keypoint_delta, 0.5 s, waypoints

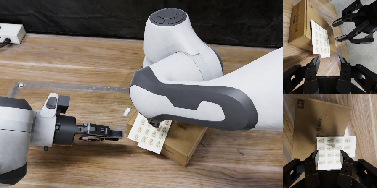R 50 660 434, 0 100 -1, -37 -1 -93, 45. L -70 672 378, 94 34 8, 35 -88 -34, 40. Camera 794, 0 79 61, 100 0 0

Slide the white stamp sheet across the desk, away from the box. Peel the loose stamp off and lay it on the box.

R500499499501500505498500497 L511522435492476569495493534
